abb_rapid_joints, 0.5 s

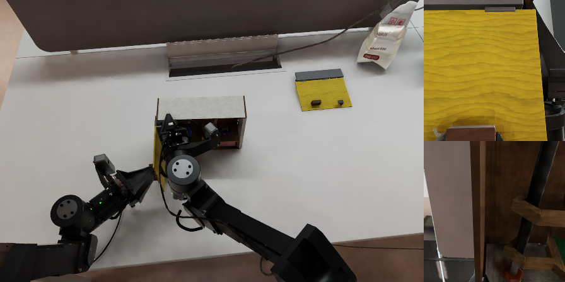R joints 42 142 103 42 32 88, 562 78 160, 99 17 1, 1 0 -100, 3. L joints -4 123 48 79 48 -88, 453 127 112, 58 -81 4, -5 1 100, 26. Camera 155 7 756, 50 -3 -87, -8 -100 0
T_ROB_R: MoveAbsJ [41.7,142.2,102.9,41.8,32.1,88.4], vmax, fine, tool0;
T_ROB_R: g_MoveTo 2.6;
T_ROB_L: MoveAbsJ [-4.3,123.1,47.6,79.2,48.3,-88.3], vmax, fine, tool0;
T_ROB_L: g_MoveTo 25.7;

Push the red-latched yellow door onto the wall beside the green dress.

T_ROB_R: MoveAbsJ [42.0,141.8,102.3,41.4,30.7,89.1], vmax, fine, tool0;
T_ROB_R: g_MoveTo 0.0;
T_ROB_L: MoveAbsJ [-4.2,124.2,49.2,78.7,46.3,-88.3], vmax, fine, tool0;
T_ROB_L: g_MoveTo 0.0;
